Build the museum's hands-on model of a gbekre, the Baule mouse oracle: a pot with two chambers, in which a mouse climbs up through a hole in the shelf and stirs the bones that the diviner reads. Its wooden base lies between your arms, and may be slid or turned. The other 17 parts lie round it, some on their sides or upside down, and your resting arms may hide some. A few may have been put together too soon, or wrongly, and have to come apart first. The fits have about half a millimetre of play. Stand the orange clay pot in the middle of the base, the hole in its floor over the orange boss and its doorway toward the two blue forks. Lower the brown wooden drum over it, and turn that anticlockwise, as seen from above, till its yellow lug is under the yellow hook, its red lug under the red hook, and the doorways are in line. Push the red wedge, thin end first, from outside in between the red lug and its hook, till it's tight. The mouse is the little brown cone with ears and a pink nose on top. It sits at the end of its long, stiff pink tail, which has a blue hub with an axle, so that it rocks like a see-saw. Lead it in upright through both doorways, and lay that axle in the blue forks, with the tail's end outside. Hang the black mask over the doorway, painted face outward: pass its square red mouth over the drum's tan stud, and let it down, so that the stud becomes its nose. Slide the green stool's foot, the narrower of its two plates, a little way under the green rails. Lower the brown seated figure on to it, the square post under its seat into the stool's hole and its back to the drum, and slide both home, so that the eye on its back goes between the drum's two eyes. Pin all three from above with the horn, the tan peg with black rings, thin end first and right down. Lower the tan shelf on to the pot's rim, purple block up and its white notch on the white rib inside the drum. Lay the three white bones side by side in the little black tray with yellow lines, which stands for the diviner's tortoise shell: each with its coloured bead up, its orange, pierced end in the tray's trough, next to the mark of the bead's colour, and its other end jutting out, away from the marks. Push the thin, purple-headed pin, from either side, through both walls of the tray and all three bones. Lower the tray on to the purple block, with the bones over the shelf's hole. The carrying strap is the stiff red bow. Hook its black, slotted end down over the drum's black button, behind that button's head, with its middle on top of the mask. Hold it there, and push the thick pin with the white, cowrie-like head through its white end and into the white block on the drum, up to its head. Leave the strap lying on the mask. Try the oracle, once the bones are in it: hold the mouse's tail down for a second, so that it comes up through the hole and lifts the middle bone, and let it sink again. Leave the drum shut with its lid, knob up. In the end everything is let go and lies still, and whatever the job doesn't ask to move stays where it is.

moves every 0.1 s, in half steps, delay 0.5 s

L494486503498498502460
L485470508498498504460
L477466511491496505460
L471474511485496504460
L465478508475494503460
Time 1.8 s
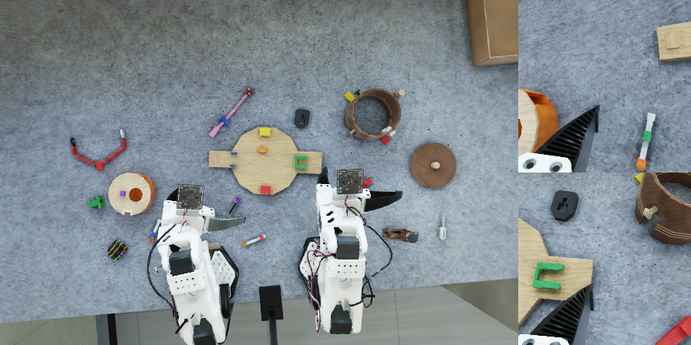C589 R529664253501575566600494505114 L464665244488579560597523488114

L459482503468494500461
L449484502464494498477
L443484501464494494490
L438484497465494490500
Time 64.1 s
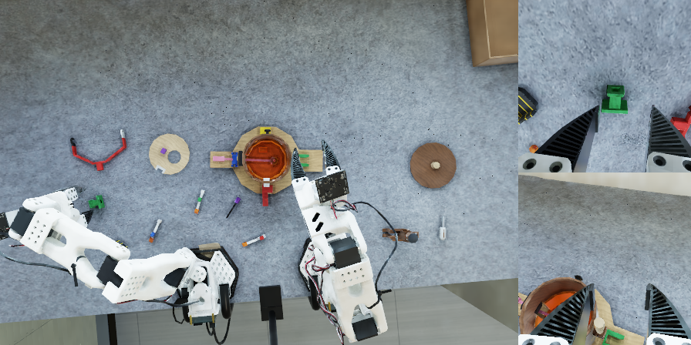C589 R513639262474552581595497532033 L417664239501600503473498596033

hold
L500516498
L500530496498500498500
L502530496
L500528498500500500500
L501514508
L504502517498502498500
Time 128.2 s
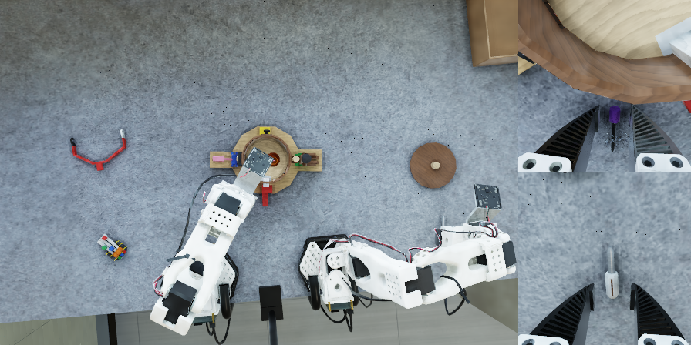C589 R580668223500600500600500493023 L487670238502600500585498448020

L500500500500500500494
L500500500500500500494
L484474516502476498494
L468450534504452496494
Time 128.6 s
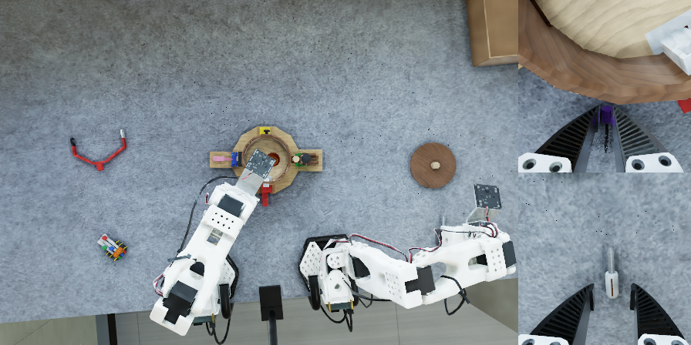C589 R580668223500600500600500493023 L488670237502600500585498448007

L436450551504418496494
L410466550498396498494
L393476536498390498494
L389478521498392498494
L383482500498390498494
L381484488500392498494
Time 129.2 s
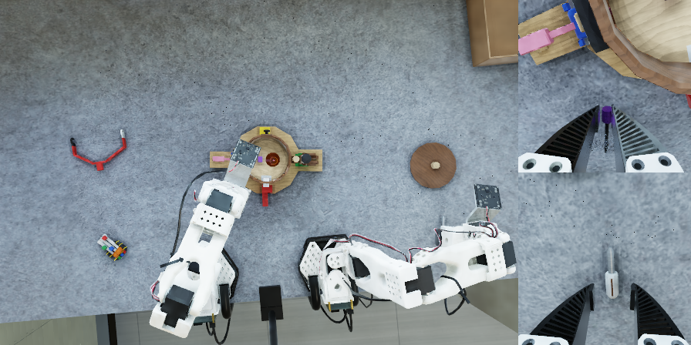C589 R580668223500600500600500493023 L481663244503600502598498478007

L385488466498394498494
L389490451498396498494
L399494432500398498494
L408498423500400498494
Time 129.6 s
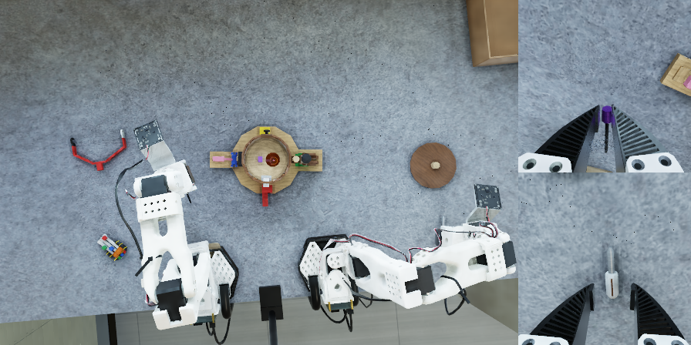C589 R580668223500600500600500493023 L458658249501600504583497555007

L420502410500402498494
L427504403502406502494
L444514393502406500494
L459520386500408498494
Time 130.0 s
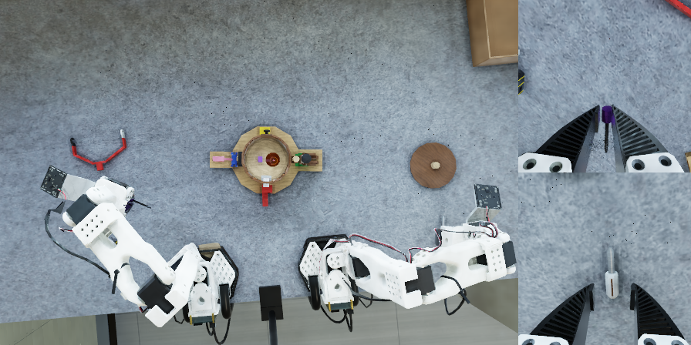C589 R580668223500600500600500493023 L435656240499600504521496598007

L482540399501424494494
L494556415501436494494
L508556465501468494494
L509546505500494498494
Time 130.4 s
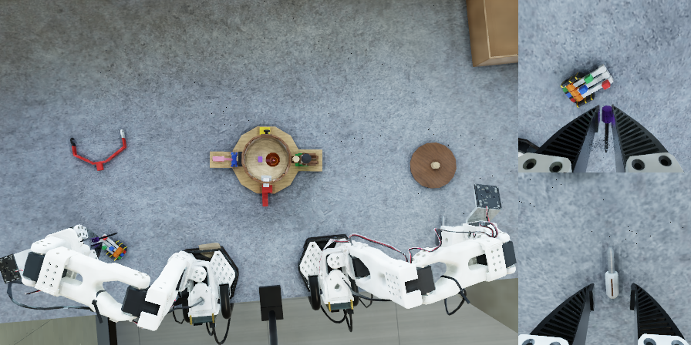C589 R580668223500600500600500493023 L421657223498600504461496592007

L505520511
L500502502500502500494
L496498500
L498498500
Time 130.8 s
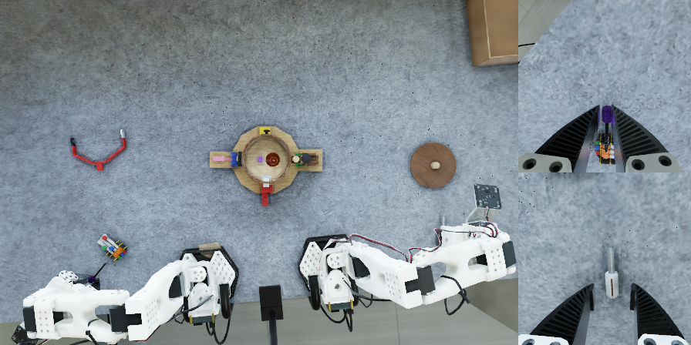C589 R580668223500600500600500493023 L416665205498600503421497561007

hold
hold
hold
L498498502500504504494
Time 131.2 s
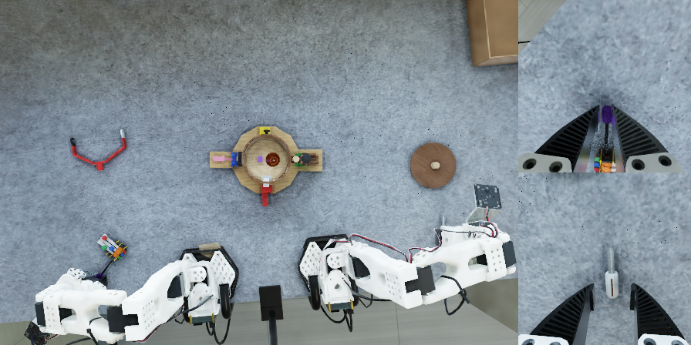C589 R580668223500600500600500493023 L417669205498600503420497560007

L495498505499508506494
L505502511
L509502513500500500494
L511502513
L511500513
L511500513
L511500513
L505502507
L502502500
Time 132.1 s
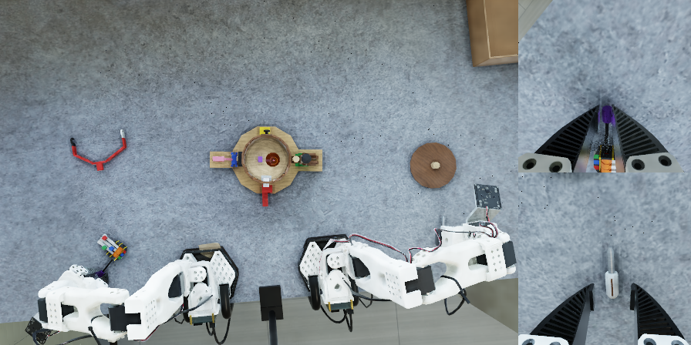C589 R580668223500600500600500493023 L418669207497600503421496562007

hold
hold
hold
hold
